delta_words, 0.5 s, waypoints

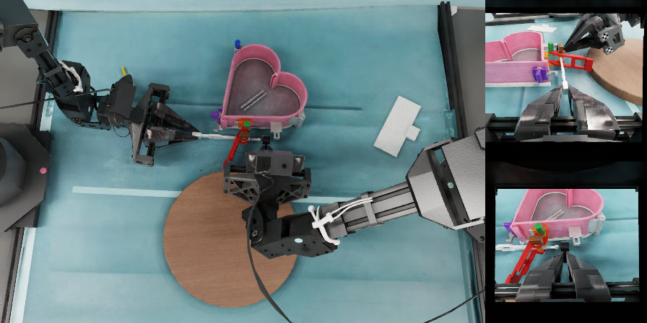R 77 775 243, 5 48 88, 100 0 -6, 4. L -62 778 275, 98 15 -16, -16 3 -99, 7. Camera 815, 4 96 27, 100 -4 0

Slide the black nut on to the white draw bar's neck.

R left 7 down 1 near 1 tipaway 0 close 4 L right 0 tipaway 0 close 7
